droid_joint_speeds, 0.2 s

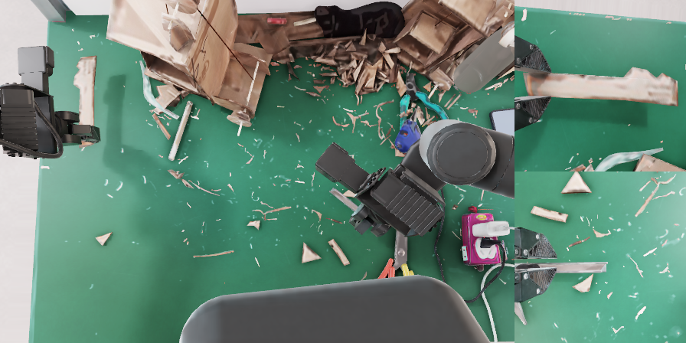R joints -52 -53 80 -121 -122 69 -64, 237 -170 59, 1 0 -100, 76 -65 1, 12. L joints -19 57 -21 -94 115 68 59, 393 370 60, 19 1 -98, 8 -100 0, 30. Camera 155 32 870, 20 0 -98, -1 -100 0

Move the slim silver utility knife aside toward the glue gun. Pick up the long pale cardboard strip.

[0.03, -0.08, -0.04, -0.02, 0.04, -0.05, 0.05, 1.00, 0.26, 0.14, 0.13, -0.31, -0.18, -0.02, -0.26, 1.00]
